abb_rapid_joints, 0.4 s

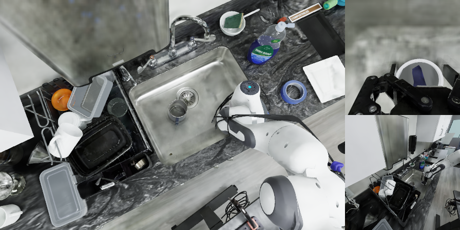R joints -39 68 5 -83 -14 143 -19, 519 -364 -138, -14 2 -99, 13 99 1, 88. Camera 491 14 975, 19 -12 -97, -56 -83 0
MoveAbsJ [-39.2,68.3,5.2,-83.0,-14.3,142.5,-18.8], vmax, fine, tool0;
g_MoveTo 87.9;

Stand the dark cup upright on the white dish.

MoveAbsJ [-39.6,64.7,5.5,-86.8,-14.3,142.9,-18.7], vmax, fine, tool0;
g_MoveTo 88.4;
